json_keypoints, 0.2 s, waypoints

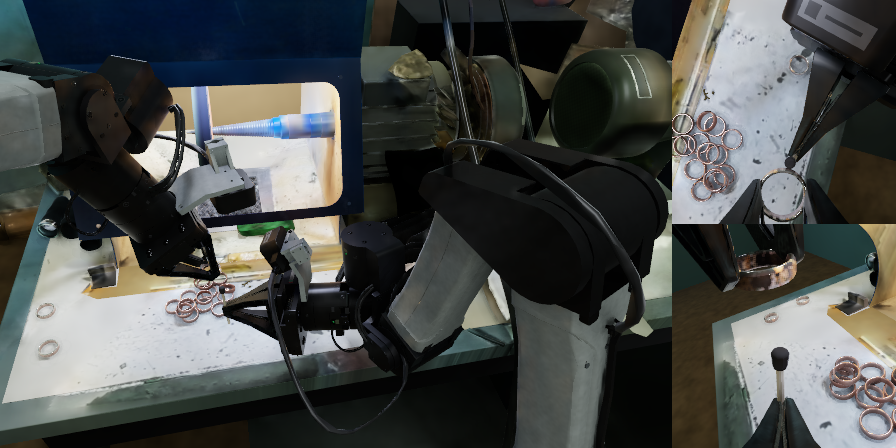R 287 29 84, 20 96 -18, 94 -24 -23, 2. L 301 56 155, 9 -46 -89, -93 -35 9, 22. Camera -78 -2 564, 72 -17 -68, -16 -98 7
{"right": {"points": [262.7, -86.6, 105.8, 276.7, 31.5, 86.2, 297.4, 26.1, 81.1]}, "left": {"points": [290.8, 111.0, 260.8, 281.8, 48.9, 156.3, 321.2, 63.6, 152.7]}}

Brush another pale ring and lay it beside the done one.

{"right": {"points": [265.6, -75.1, 109.1, 276.9, 43.4, 91.1, 296.0, 39.3, 86.8]}, "left": {"points": [291.5, 107.1, 255.3, 290.3, 46.5, 151.3, 309.2, 52.9, 149.3]}}
